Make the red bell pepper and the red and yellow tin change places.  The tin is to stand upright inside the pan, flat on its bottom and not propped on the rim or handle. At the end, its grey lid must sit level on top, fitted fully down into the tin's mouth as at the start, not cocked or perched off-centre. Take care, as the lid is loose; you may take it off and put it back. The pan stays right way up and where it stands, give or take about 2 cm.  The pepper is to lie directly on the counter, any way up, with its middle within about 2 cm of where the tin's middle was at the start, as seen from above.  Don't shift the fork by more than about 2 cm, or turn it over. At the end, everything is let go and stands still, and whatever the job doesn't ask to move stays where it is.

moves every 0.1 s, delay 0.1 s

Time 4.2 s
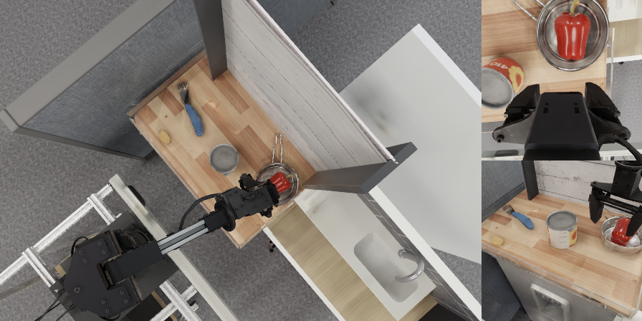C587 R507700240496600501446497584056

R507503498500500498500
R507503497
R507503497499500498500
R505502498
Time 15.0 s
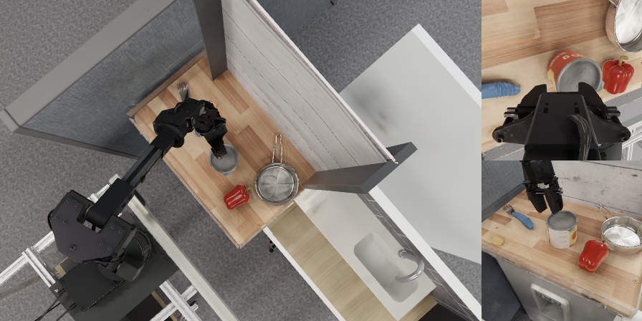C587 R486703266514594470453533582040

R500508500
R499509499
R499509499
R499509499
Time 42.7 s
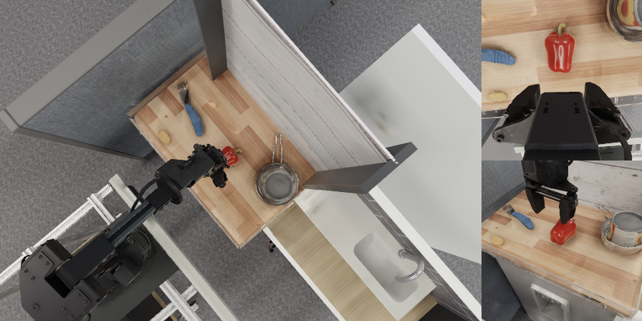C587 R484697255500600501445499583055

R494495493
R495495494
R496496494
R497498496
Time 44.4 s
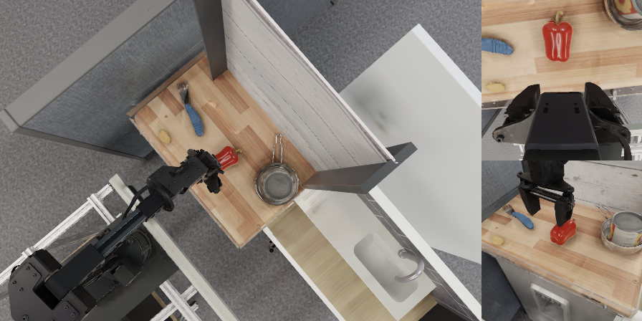C587 R482695252500600500444500583055

hold
hold
hold
hold
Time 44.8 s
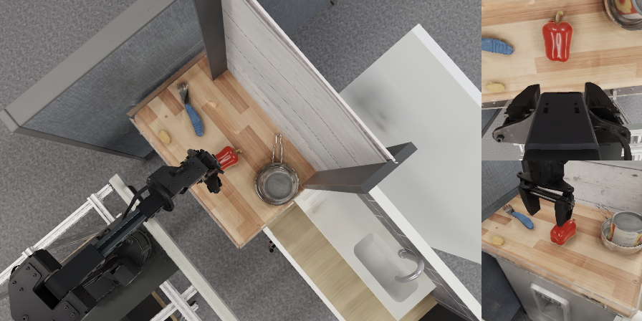C587 R482695252500600500444500583055

hold
hold
hold
hold
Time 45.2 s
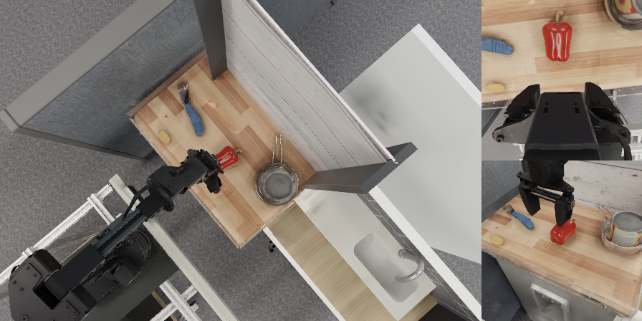C587 R482695252500600500444500583055

done
